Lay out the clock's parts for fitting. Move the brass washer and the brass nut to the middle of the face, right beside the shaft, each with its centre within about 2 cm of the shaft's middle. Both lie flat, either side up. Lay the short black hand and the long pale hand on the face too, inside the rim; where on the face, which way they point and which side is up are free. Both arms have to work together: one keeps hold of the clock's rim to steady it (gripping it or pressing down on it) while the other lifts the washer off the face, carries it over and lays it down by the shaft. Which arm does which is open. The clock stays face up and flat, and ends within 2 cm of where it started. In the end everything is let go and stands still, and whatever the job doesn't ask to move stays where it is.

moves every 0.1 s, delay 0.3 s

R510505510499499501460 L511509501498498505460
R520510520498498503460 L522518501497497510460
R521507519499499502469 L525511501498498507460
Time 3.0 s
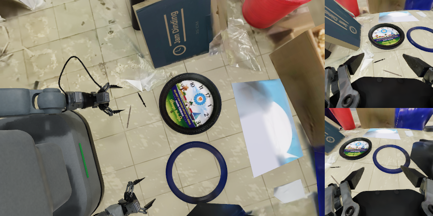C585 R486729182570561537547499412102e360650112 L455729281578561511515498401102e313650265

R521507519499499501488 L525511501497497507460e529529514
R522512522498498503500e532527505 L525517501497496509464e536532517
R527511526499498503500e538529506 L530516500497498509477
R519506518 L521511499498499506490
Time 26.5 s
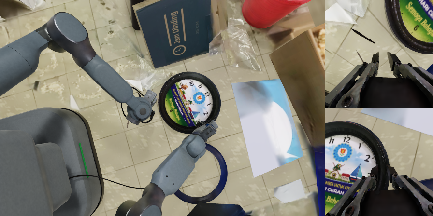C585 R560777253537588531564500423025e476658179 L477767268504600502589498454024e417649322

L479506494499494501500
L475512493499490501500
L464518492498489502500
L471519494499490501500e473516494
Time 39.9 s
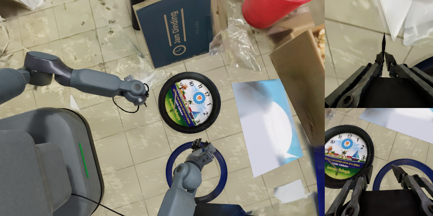C585 R551755228537587531564500423056e488641135 L469783287502600500585498552009e384677300

L498501500
L498501500
L498490500
L498478500
L515467498500505499492
L530462495499511499492e518496506
L539469495499512498492e528499500
L540480495500510498492
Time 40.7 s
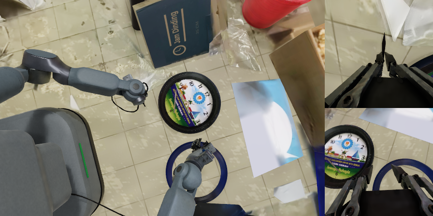C585 R551755228537587531564500423056e488641135 L468779287500600500586500551009e384676302

L532487496501508500492
L532493495500508500492
L536497496500509500492
L533498497500508500492
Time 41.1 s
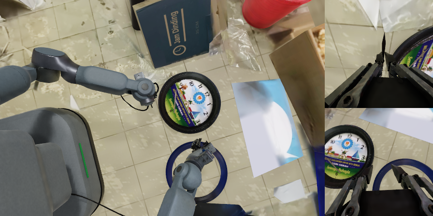C585 R551755228537587531564500423056e488641135 L481768285501600500593499537009e394674303

L534498497500508500492
L535499497500509500492e538489496
L534498497501508500492e536487496
L533501499501508500492
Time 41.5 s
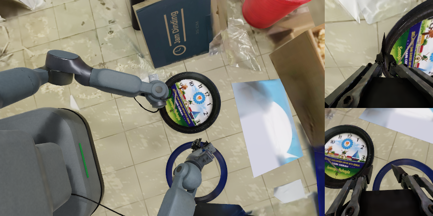C585 R551755228537587531564500423056e488641135 L495767282501600499597499523009e409673299

L535504497500509500492
L531505498500508500492
L526508499501507500492
L520512501501506501492
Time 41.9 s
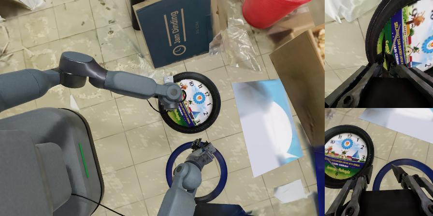C585 R551755228537587531564500423056e488641135 L508768280502600499599499511009e421669296

L515511500501504501492
L513508503501503501492
L510507502500503501492e519488493
L509505502500502500492e516489495
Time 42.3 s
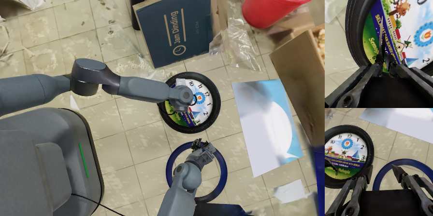C585 R551755228537587531564500423056e488641135 L518772278502600499600498500009e433665289

L505502505
L502502501
L502504499
L501506499
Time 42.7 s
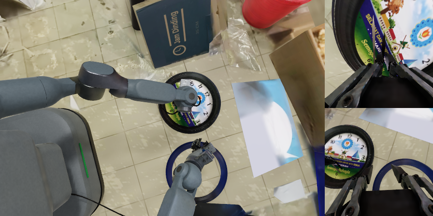C585 R551755228537587531564500423056e488641135 L521775279501600499600499496009e439662286

L501506501
L501504501
L502501501
hold
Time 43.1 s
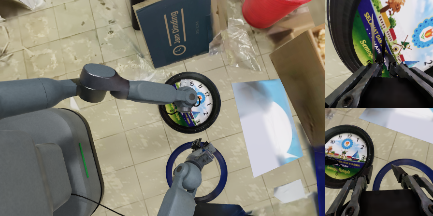C585 R551755228537587531564500423056e488641135 L521778279501600499600499496009e441661284

hold
hold
hold
L500498500500500500518
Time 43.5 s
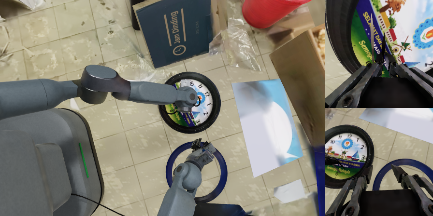C585 R551755228537587531564500423056e488641135 L522778279501600499600499496009e442661283

L500498500500500500518
L500490500500500500514
L499483501500500500505
L497468500
L493456499
